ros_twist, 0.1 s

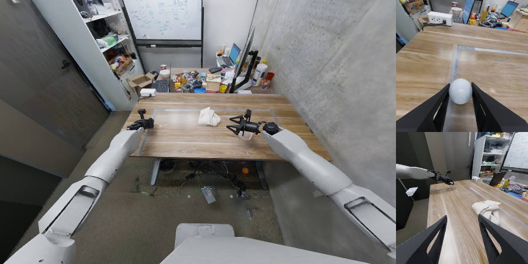R 647 -125 195, 41 90 -17, 91 -41 0, 62. L 785 432 61, 85 -2 -52, 4 -99 10, 42. Camera 159 58 715, 63 1 -78, 1 -100 0

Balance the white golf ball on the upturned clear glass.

right_twist: {linear: {x: 0.000, y: 0.000, z: 0.000}, angular: {x: 0.00, y: 0.00, z: 0.00}}
right_gripper: {position: 0.064}
left_twist: {linear: {x: -0.031, y: -0.099, z: 0.031}, angular: {x: -0.32, y: 0.09, z: -0.02}}
left_gripper: {position: 0.000}
